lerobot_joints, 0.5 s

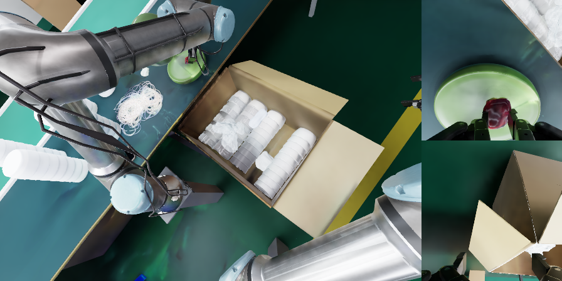R joints 73 -29 51 -85 -49 -129, 788 -191 -3, -15 73 -67, -98 -20 1, 87. L joints 94 -62 95 -104 -66 -131, 526 549 65, -33 38 -87, -75 -66 0, 29. Camera 263 -49 698, 3 40 -92, 60 -74 -31
{"right_j1.pos": 72.9, "right_j2.pos": -28.8, "right_j3.pos": 51.1, "right_j4.pos": -84.6, "right_j5.pos": -49.3, "right_j6.pos": -128.6, "right_grip.pos": 100, "left_j1.pos": 94.4, "left_j2.pos": -61.9, "left_j3.pos": 94.8, "left_j4.pos": -104.0, "left_j5.pos": -66.5, "left_j6.pos": -130.6, "left_grip.pos": 34}

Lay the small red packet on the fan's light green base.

{"right_j1.pos": 72.9, "right_j2.pos": -28.8, "right_j3.pos": 51.1, "right_j4.pos": -84.6, "right_j5.pos": -49.3, "right_j6.pos": -128.6, "right_grip.pos": 100, "left_j1.pos": 95.3, "left_j2.pos": -60.6, "left_j3.pos": 97.1, "left_j4.pos": -107.9, "left_j5.pos": -66.2, "left_j6.pos": -129.6, "left_grip.pos": 0}
